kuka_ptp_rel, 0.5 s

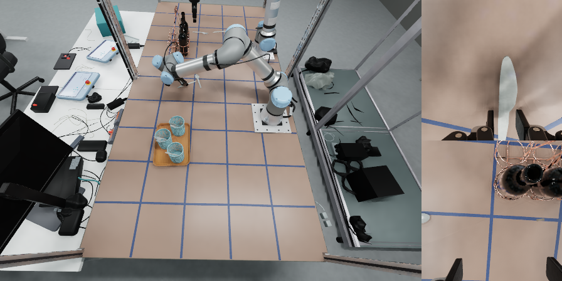R joints 91 -84 85 -95 -93 -4, 556 -245 325, 3 -4 -100, 7 -100 4, 88. L joints -97 -140 -64 -93 71 -32, 617 69 15, -50 -28 -82, 48 -88 0, 27. Camera 449 1137 1026, -3 -49 -87, -100 -1 4

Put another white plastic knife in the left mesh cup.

L: PTP_REL {A1 0.00, A2 0.16, A3 0.12, A4 -0.42, A5 0.06, A6 0.00}
L: GRIP(0.3)
